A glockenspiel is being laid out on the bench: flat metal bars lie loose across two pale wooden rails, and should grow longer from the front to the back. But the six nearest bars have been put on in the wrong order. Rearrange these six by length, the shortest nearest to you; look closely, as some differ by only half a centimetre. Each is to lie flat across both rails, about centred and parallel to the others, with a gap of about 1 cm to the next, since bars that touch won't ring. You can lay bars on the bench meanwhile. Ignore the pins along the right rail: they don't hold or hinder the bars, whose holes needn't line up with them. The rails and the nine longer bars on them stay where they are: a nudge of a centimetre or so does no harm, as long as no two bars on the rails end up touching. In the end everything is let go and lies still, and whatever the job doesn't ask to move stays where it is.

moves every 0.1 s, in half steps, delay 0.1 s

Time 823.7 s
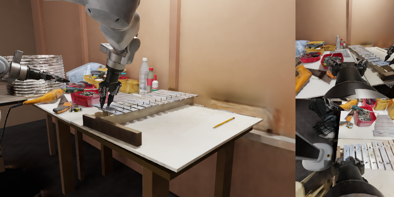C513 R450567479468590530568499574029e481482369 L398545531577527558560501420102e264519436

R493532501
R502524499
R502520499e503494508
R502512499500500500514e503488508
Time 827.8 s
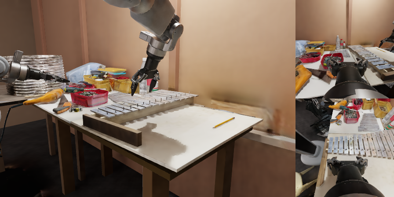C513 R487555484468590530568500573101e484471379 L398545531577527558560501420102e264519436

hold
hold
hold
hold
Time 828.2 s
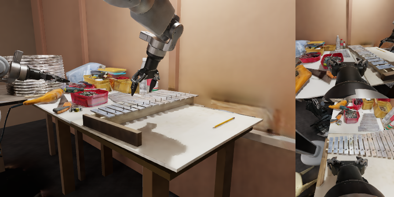C513 R487555484468590530568500573101e484471379 L398545531577527558560501420102e264519436

done
